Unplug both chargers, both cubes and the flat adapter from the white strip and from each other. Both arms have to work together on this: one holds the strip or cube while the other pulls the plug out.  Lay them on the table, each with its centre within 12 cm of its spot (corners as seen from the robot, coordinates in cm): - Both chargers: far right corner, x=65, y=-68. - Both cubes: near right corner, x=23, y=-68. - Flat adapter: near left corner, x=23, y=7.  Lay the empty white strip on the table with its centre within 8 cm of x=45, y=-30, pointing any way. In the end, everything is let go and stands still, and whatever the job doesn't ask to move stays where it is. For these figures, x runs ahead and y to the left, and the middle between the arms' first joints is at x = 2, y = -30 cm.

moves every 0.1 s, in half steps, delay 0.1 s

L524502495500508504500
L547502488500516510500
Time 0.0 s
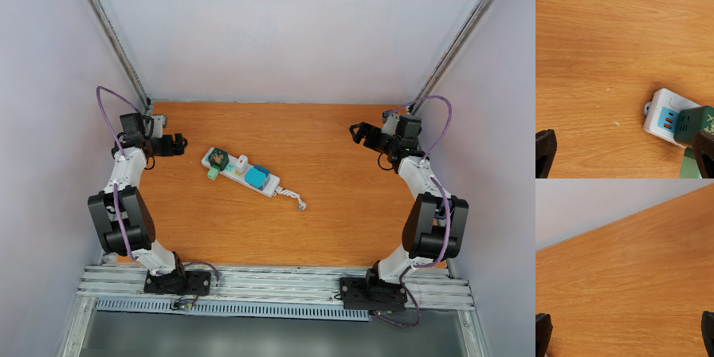C561 R581701405465553577586552503093 L421709400525573563597477488092

L571504480501524516500
L591498478503532520500
L585486478505532522500
L577480478509530522500
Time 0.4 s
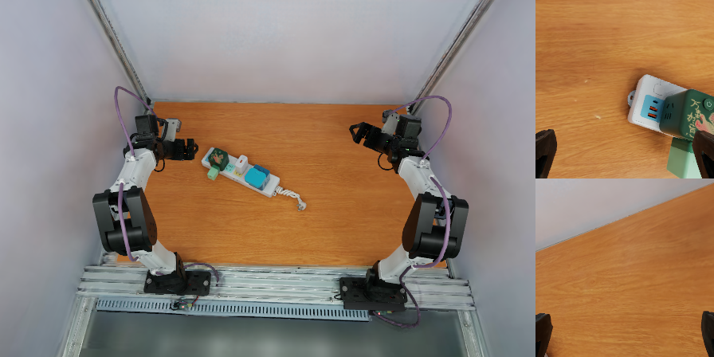C561 R581701405465553577586552503093 L432713398528577558596482478092

L567482479507526520500
L559486479507524518500
L549486484507520516500
L533486488507514514500
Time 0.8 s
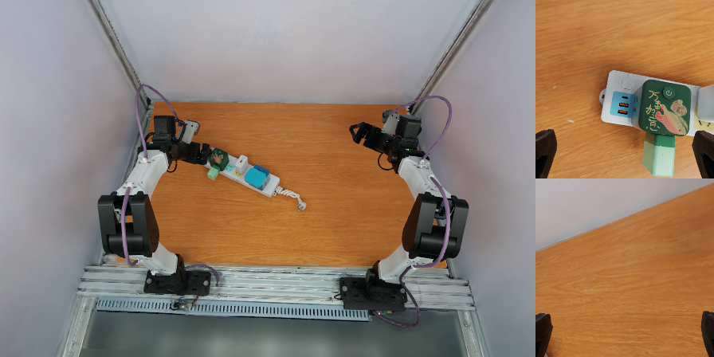C561 R581701405465553577586552503093 L443712395529578555593490465092

L527484489507512512495
L524484491506512510495
L524482491506510508500
L522482491506510508500
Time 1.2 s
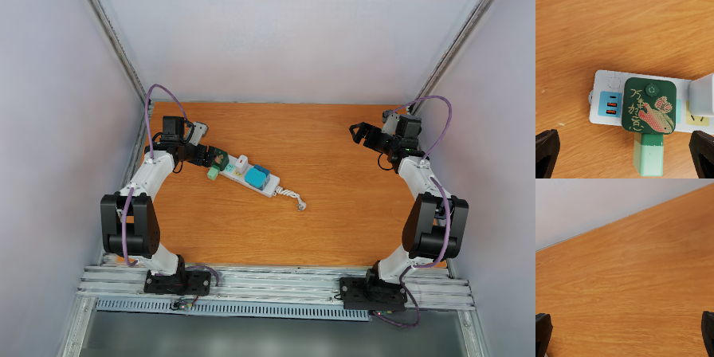C561 R581701405465553577586552503093 L447713394529580553591494460088

L522480493506510506500
L522480493506510506500
L522480493506510506500
L518480495506508506500
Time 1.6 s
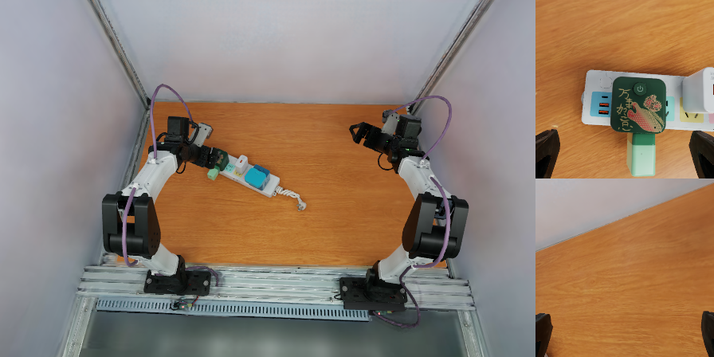C561 R581701405465553577586552503093 L450713393529581552590496456088

L512478497506506504500
L506478500508504502500
L504476500508504502500
L504476502508504502500
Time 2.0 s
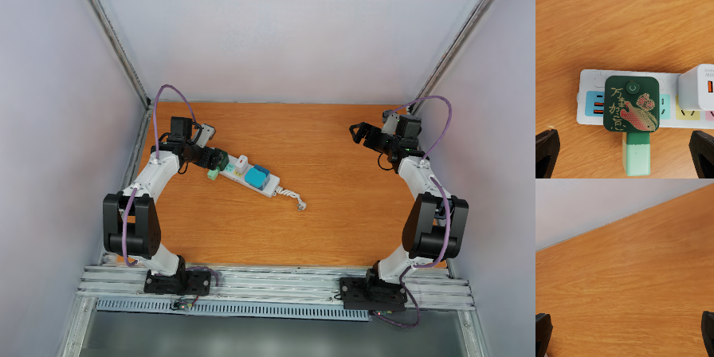C561 R581701405465553577586552503093 L451714393528581551589497455088

L504476502508504502500
L504478502506502502500
L504482502
L502490502
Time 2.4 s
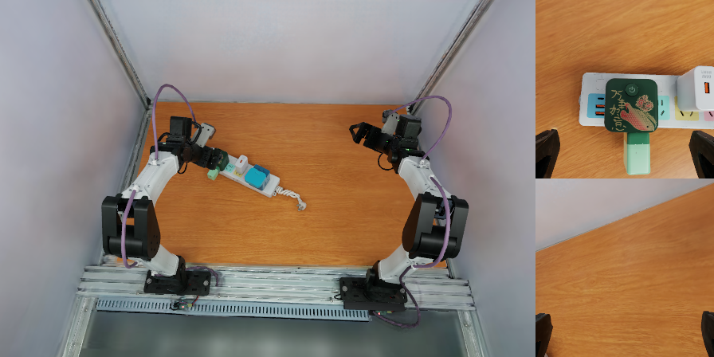C561 R581701405465553577586552503093 L452712392528580552589499454088

L500494502
L500494504
L500494504
L500494504
L500494506
L500494506
L500494504
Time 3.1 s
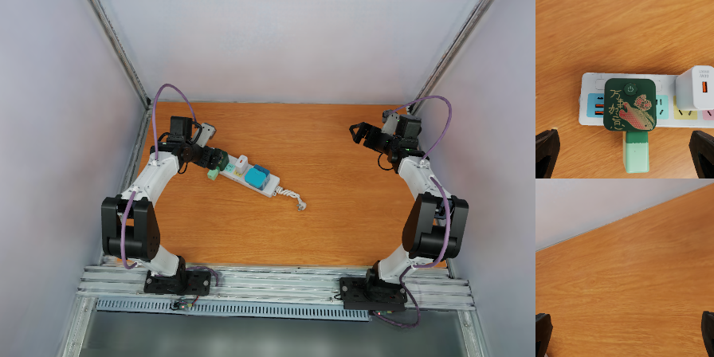C561 R581701405465553577586552503093 L452711392528580552589499453088

hold
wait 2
L506520504
L512538509
L519566519
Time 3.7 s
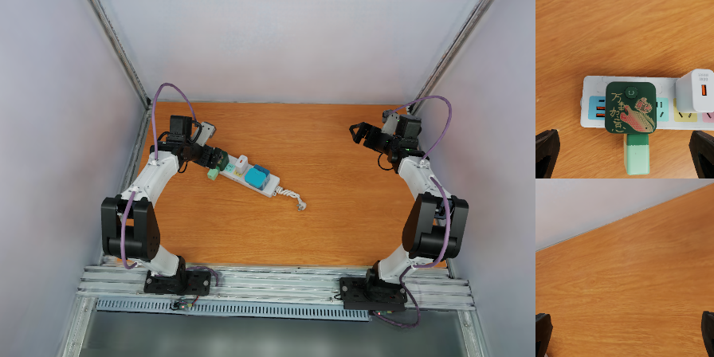C561 R581701405465553577586552503093 L452710393528580553588500453088

L523590523
L517600519
L513592515
L509572518
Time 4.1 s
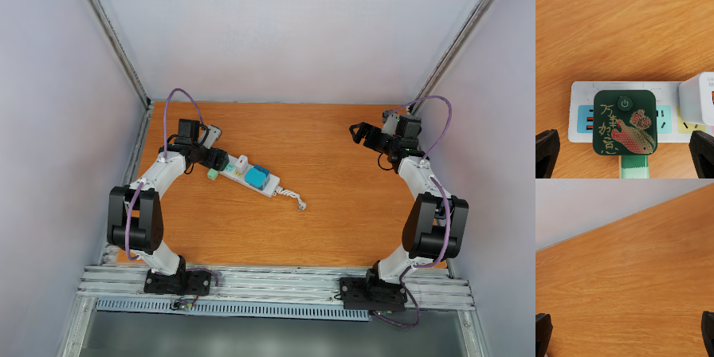C561 R581701405465553577586552503093 L455719396529580552588500452088

L509564518
L507562512
L504560506
L504554502
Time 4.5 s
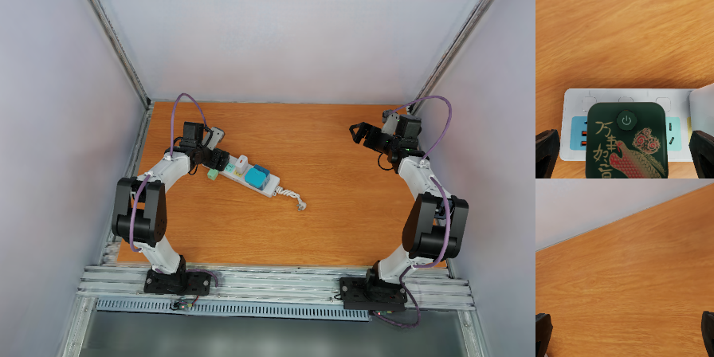C561 R581701405465553577586552503093 L457725399529579554588501452088

L504552500
L504552498
L502554498
L502554496494498498500
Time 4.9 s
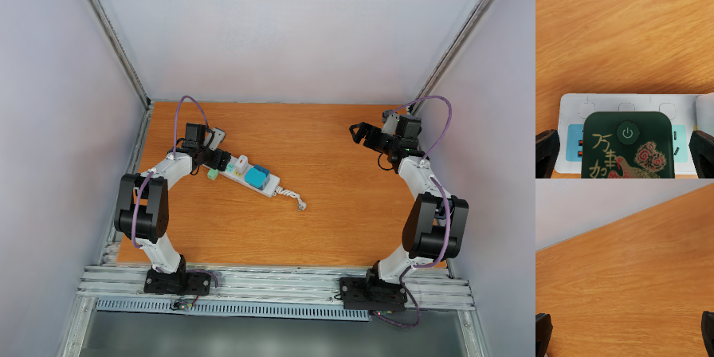C561 R581701405465553577586552503093 L457727400529579555588501452088

L502550494494498498500
L500544490494498498500
L499538488494498498500
L499536488494498498500
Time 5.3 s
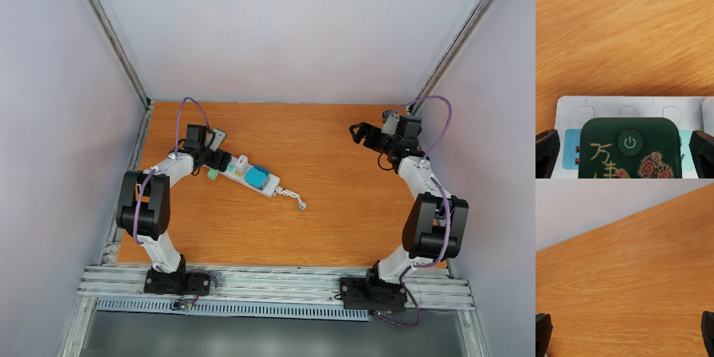C561 R581701405465553577586552503093 L457729401529579555588501452088

L499536486494498498500
L499536486494498498500
L499534488494498498500
L500520494
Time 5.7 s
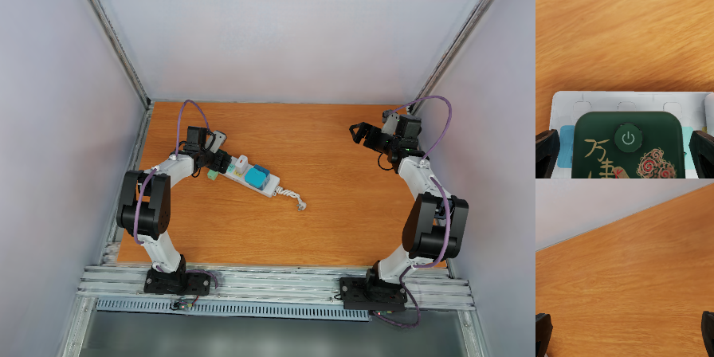C561 R581701405465553577586552503093 L457732400529579554588501452088

L502506500
L502496502
L502496500
hold
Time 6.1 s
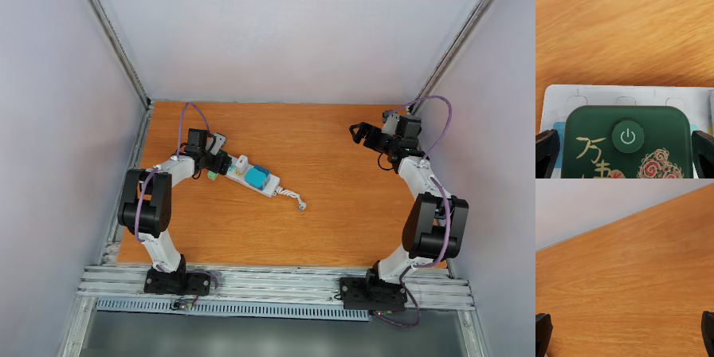C561 R581701405465553577586552503093 L457734400529580553588500453088

hold
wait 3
R488504495504494500500 L502498498500500500460
R473506489506488500500 L502498500500500500460
R455510482512478499500 L508490500500514500468
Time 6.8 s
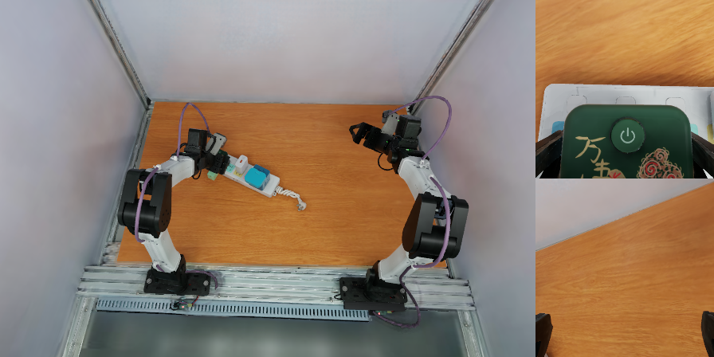C561 R581702404465554576586552503093 L457734400529580553588500453065

R437498481520468501500 L512482501500526500485
R425488480528460501500 L522482503500542500485
R421478480532456500500 L528482505498554498485
R419470480536456500500 L537480510500564496490
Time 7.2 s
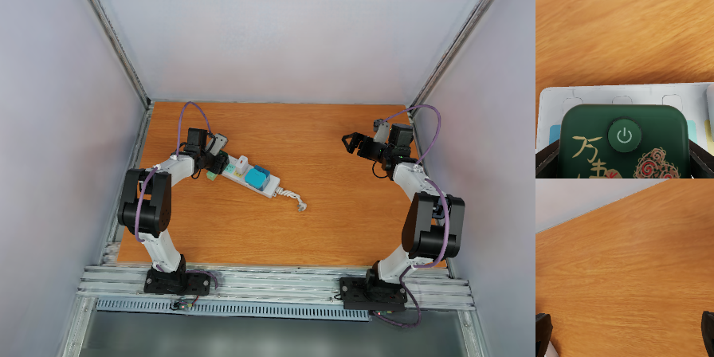C561 R574709400457554572584553511093 L458734399532581550584500446057

R419466480538456500500 L541480510502568496490
R417468476538456500500 L540482506504570494490
R419468476538454500500 L542482502504570494490
R419468476538454502500 L540482500502572494490
